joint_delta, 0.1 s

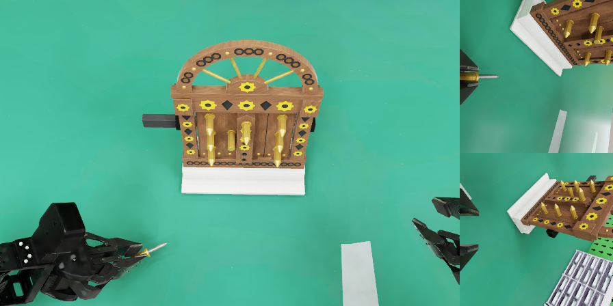R joints -64 -84 95 -133 -63 17 -15, 422 -203 184, 68 45 -57, 65 -73 21, 33. L joints -35 69 -78 -99 47 -3 -23, 413 200 61, 36 -74 -57, -90 -44 0, 11. Camera 140 55 832, 50 0 -86, 1 -100 0

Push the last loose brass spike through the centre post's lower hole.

R500500500500500500500501 L499500501499501500502489
